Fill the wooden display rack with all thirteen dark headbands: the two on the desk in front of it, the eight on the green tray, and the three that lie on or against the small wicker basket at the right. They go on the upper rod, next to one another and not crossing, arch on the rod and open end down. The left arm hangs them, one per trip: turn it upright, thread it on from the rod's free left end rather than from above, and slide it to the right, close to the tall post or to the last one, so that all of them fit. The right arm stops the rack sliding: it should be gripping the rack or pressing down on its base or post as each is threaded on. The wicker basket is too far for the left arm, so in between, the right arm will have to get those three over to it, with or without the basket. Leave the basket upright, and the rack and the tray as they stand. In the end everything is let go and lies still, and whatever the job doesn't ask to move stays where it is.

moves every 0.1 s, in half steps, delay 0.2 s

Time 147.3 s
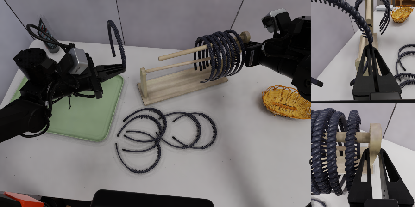C564 R565611354474551582595500531011 L483602323594503533532515407002

L574528517
L572532523
L566530520
L558538517
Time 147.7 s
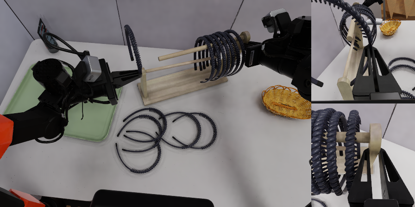C564 R565611354474551582595500531011 L495605323595500530530515406002

L551552513
L549560511
L557556507494502501499
L563550504490502499499
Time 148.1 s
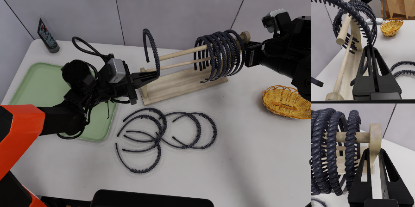C564 R565611354474551582595500531011 L505612325595498530530516406002

L579534505487502495499
L591524508486500495499
L606514514488502497499
L612508520490502497499
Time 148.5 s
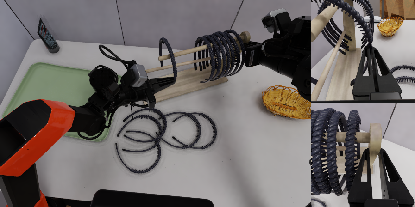C564 R565611354474551582595500531011 L519618327595499531531507405002

L590506522494502499499
L568510518
L537512513
L521512508
